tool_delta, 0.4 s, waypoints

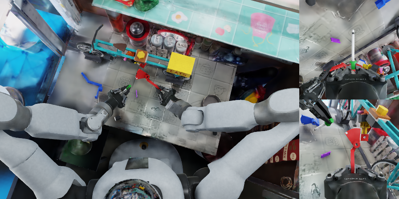R 39 1100 259, -46 63 62, 56 -34 76, 11. L -96 1043 244, 45 60 66, -63 -31 71, 12. Camera 1182, 0 98 18, 100 0 0

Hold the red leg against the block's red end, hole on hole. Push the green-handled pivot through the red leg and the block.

R515484526494512504489 L500501500500500563488
